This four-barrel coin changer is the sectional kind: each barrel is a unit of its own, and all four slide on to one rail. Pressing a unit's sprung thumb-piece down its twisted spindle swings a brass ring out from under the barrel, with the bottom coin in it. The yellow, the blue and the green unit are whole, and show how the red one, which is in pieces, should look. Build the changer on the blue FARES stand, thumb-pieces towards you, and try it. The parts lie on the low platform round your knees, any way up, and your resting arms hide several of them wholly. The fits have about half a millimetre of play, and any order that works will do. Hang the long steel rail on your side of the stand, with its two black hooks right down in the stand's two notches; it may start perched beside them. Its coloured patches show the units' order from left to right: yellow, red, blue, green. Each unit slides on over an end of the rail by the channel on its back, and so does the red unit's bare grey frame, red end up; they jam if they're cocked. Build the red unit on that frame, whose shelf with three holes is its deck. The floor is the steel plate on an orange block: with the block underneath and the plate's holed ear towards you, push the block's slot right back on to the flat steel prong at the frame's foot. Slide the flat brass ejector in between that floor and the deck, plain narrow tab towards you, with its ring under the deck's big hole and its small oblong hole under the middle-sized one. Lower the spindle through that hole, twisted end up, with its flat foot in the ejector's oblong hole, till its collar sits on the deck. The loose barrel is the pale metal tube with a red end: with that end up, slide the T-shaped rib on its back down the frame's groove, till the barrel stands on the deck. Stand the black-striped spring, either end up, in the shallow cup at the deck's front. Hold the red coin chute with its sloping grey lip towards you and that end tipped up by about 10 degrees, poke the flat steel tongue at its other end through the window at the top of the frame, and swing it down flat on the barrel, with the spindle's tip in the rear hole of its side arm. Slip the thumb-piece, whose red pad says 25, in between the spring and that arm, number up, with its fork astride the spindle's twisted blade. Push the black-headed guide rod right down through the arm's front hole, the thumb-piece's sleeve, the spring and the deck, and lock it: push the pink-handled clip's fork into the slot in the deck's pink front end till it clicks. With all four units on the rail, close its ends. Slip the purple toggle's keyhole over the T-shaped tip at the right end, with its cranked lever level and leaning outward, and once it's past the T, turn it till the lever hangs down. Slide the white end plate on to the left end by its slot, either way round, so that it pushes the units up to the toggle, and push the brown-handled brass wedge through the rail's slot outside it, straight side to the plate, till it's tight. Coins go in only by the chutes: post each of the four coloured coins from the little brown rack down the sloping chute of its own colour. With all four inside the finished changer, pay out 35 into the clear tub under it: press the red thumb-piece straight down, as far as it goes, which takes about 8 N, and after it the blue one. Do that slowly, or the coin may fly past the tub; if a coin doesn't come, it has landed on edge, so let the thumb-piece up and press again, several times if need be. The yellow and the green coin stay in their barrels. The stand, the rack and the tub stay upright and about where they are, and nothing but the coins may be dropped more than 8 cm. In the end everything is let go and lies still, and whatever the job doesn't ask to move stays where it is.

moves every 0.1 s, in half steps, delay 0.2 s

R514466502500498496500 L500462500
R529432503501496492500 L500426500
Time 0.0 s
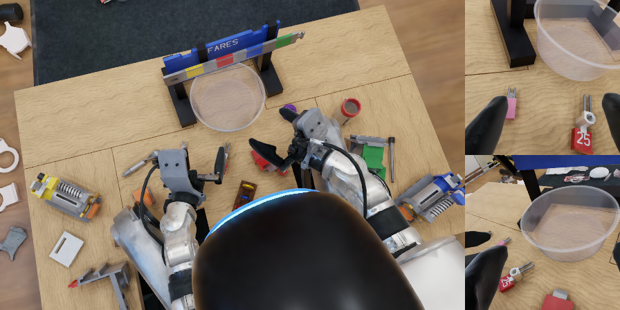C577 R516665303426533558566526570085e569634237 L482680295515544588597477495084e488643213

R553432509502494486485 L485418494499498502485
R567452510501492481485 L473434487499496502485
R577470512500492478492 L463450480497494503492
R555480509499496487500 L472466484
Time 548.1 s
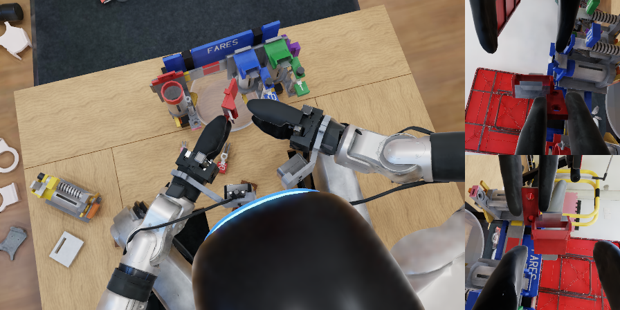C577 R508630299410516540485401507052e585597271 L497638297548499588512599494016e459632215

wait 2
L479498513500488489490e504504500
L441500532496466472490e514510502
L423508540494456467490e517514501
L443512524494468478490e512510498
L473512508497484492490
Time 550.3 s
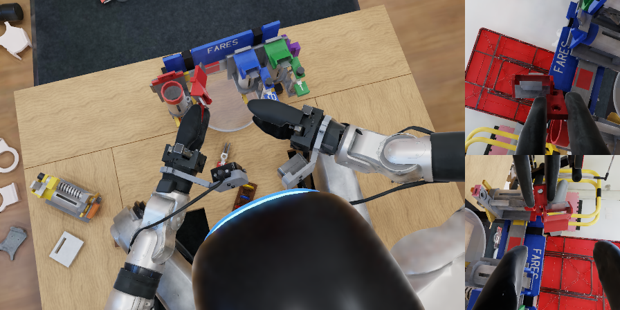C577 R508630299410517540485401507052e585597271 L486638303528494596530595497016e461634215

L507474503508498469490e507504505
L507460503513494451490e512508507
L505454504514490439490e516510509
L497454503512484427490e519510512
L490460503511482420490e521510513
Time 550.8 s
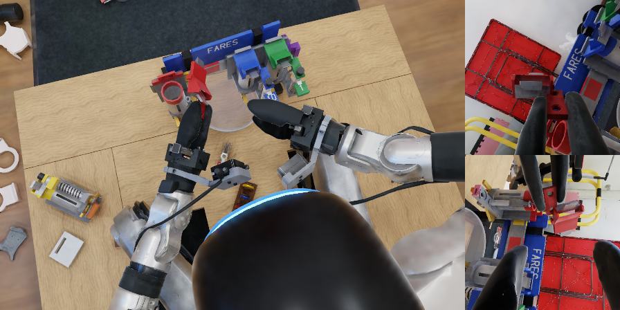C577 R508630299410517540485401507052e585597271 L487632303518480596556583507016e463636216

L484476502506478416490e523512514
L480494501500476416490e524512514
L481512499495476418490e523510514
L486526497488476424490e523508514
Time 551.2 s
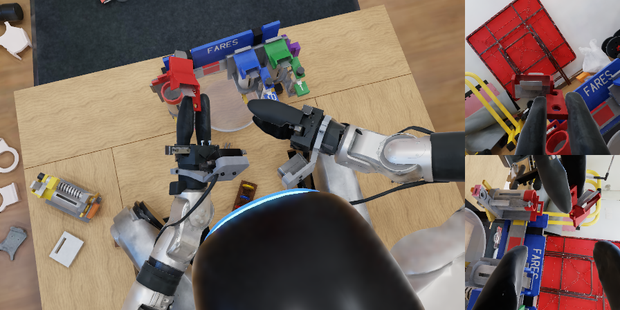C577 R508630299410517540485401507052e585597271 L484628303494473596584551520016e467637218

L493538495483478430490e523508514
L502544494481482440490e521506511
L509542493480486453490e518506509
L513534495484492465490e514504508
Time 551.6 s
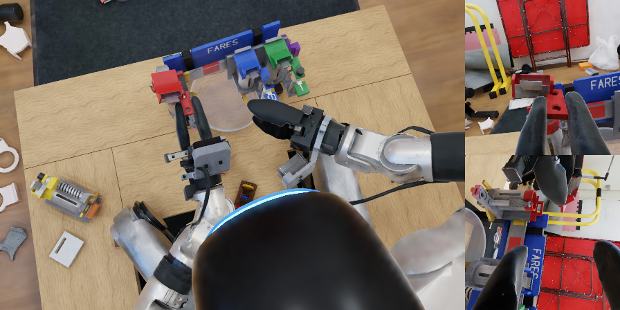C577 R508630299410517540485401507052e585597271 L480634302469489595594514532016e470639220

L515522495489496478490e508502506
L512508498496500490490e505500504
L511500500
L510496502
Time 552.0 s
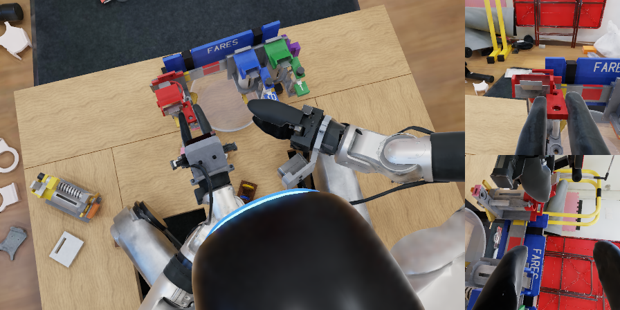C577 R508630299410517540485401507052e585597271 L481639301463502593593502537016e472640221

L508496501
L510496502
L508494501
L508496501
L508494501
L508496501
L508496501
L508494501
L508496501
L508496501
L508496501
L508496501
L508496501
L508496501
L506496500
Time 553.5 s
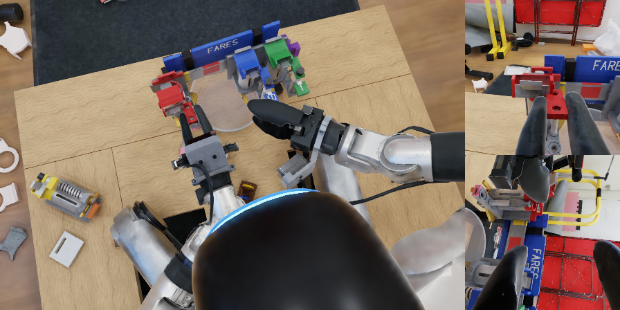C577 R508630299410517540485401507052e585597271 L482639301463503593593501537016e473640221

L502496501
hold
hold
hold
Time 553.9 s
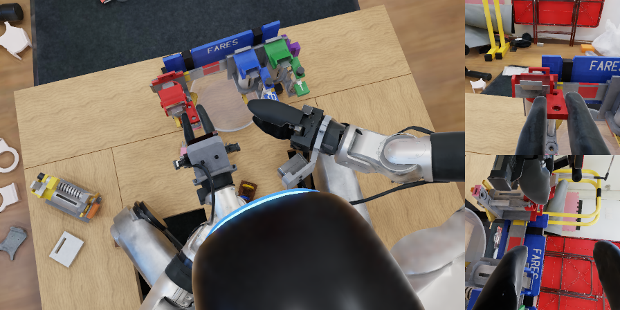C577 R508630299410517540485401507053e585597271 L482639301464502593593501536016e473640221

hold
R488488502513490501533
R479476504524482504533
R472468506533476503520
R471470503533474503500
R473474502534474501500
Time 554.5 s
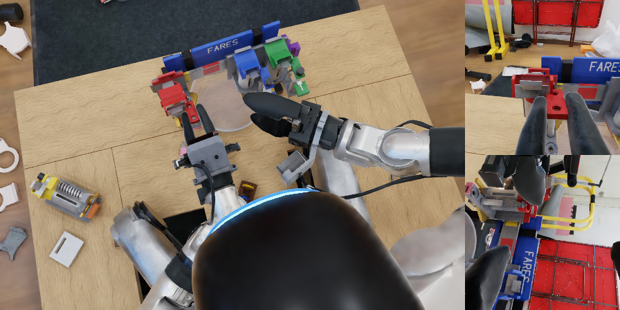C577 R505626300406511533486401493084e584597272 L482638301464502593593501536016e473640221

R476476501535474499500
R478480502536474497500
R478484502535474495500
R480490502533474492500
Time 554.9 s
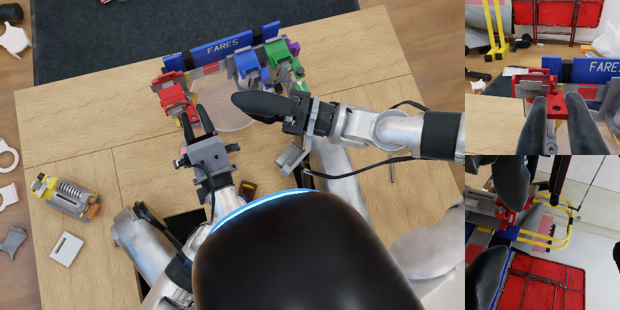C577 R500623300402506519488405471085e581597275 L482638301464502593593501536016e473640221

R481492503534476490500
R484496507534476486500
R487498510534478486500
R489502515533478483500
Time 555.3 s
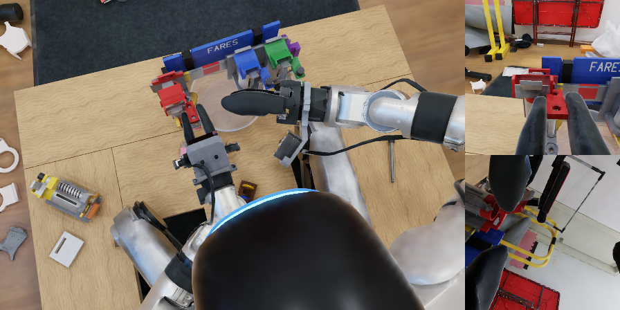C577 R497621301401511506488414451085e578596278 L482638301464502593593501536016e473640221

R492504520532480481500
R496506526532482479500
R499508530531486476500
R503506536530488475500
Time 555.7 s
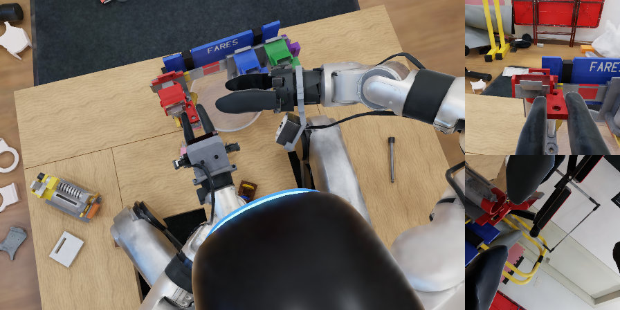C577 R496622303402521497486425435085e574594281 L482638301464502593593501536016e473640221

R505502536527490476500
R504502532520494482500
R504500528515498485500
R502496522511498489500
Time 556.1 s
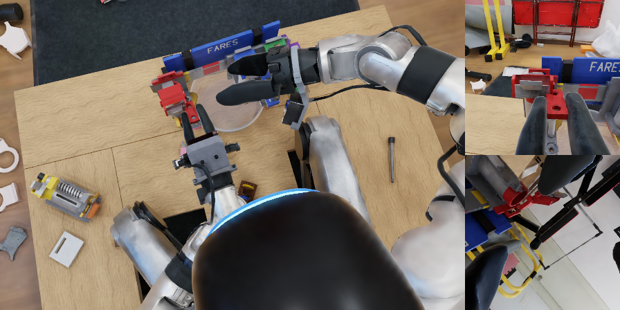C577 R497624309407537495480440423085e571591283 L482638301464502593593501536016e473640221

R502492522512498492500
R501494520512500492500
R500492522512500492500
R500490522510500491500
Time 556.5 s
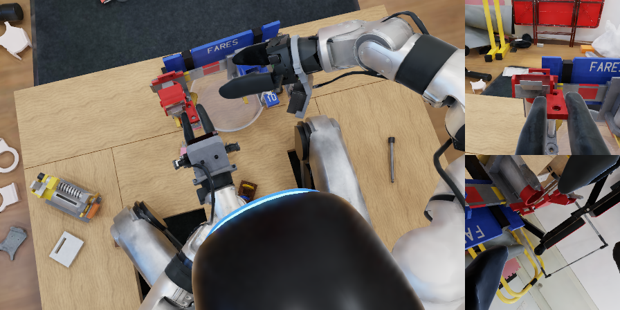C577 R498625312410542496478445419085e569590284 L482638301464502593593501536016e473640221

R499490517509500495500
R498492510
R496490505
R494488504
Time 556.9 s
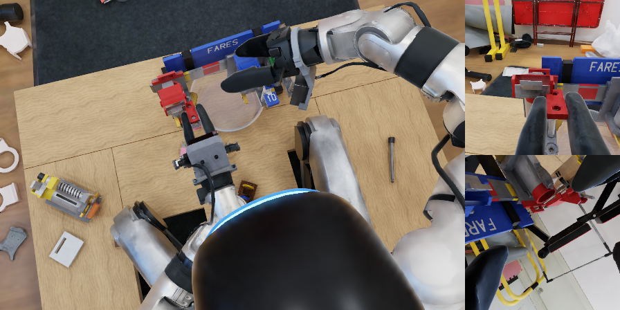C577 R499625314412547498475450417085e568589284 L482638301464502593593501536016e473640221

R494488504
R494488504
R494488504
R494488504
R494488504
R494490504
R495492502
R497494503
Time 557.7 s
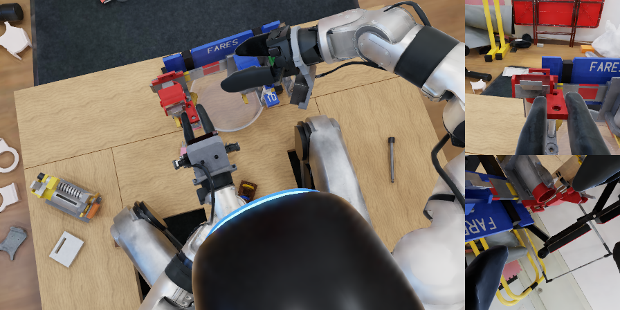C577 R499624314412547498475450417085e568589284 L482638301464502593593501536016e473640221

R497494501
R497496501
R497496501
R497496501
R497496501
R497496501
R497496501
R497496501
R497496501
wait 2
L500504504
L501508509503502499490
L498510510
L498512510
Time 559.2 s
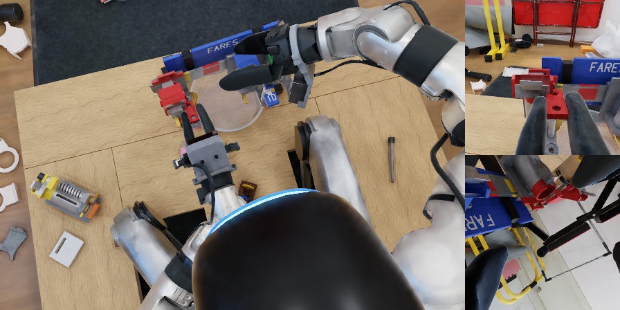C577 R498624315411546498476450417085e568589285 L482639302464501593593501536016e473640221

L499512513503502499490
L500510511
L500506506
L499502502
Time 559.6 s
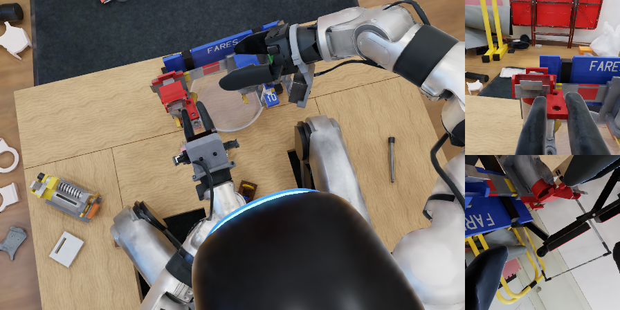C577 R498624315411546498476450417085e568589285 L482640304465500594594500535016e473640222

L501502503
hold
L498502504
L498502506
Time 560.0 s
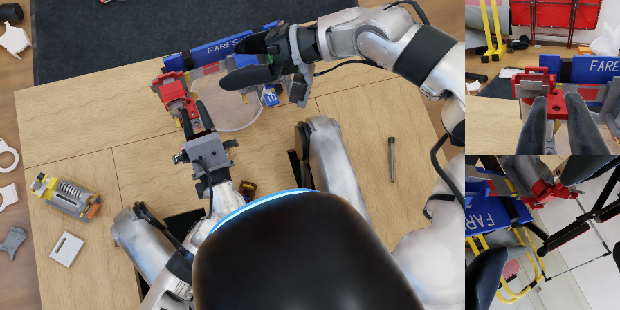C577 R498624315411546498476450417085e568589285 L482641304465500594594500535016e473640222

L497502507501500498490
L496504509
L498502510
L498504510
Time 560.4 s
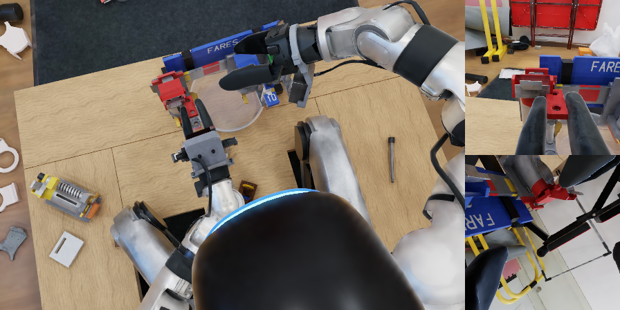C577 R498624315411546498476450417085e568589285 L481641305465500594594500535016e473639223

L498502510
L496502509
L498500506
hold
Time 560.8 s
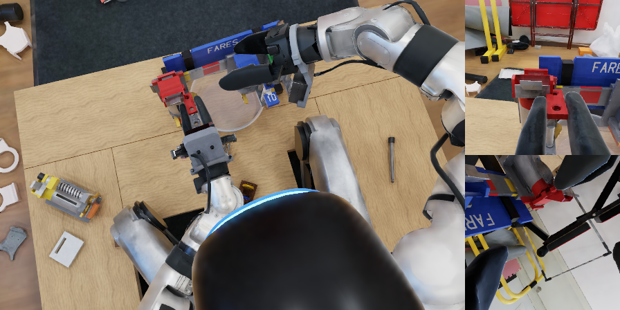C577 R498624315411546498476450417085e568589285 L481641307465500594594500535016e474639224

hold
hold
L500500504
L499502508
L496502509
